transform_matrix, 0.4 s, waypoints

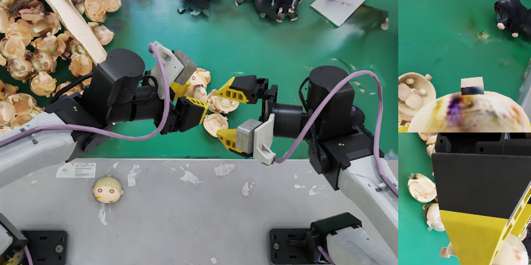R 223 -93 175, 20 94 -27, 68 7 73, 75. L 260 -46 149, 26 -86 -45, -79 -45 41, 48. Camera -7 -8 849, 28 -6 -96, -1 -100 6
right matrix: -0.709 0.675 0.202 0.223 0.333 0.068 0.941 -0.093 0.622 0.734 -0.273 0.175; gripper: 0.075
left matrix: 0.554 -0.791 0.258 0.260 -0.248 -0.452 -0.857 -0.046 0.795 0.411 -0.447 0.149; gripper: 0.048

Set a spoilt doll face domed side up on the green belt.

right matrix: -0.656 0.721 0.221 0.233 0.588 0.306 0.749 -0.098 0.472 0.621 -0.625 0.145; gripper: 0.076
left matrix: 0.505 -0.825 0.255 0.301 -0.570 -0.540 -0.619 -0.027 0.648 0.167 -0.743 0.099; gripper: 0.038
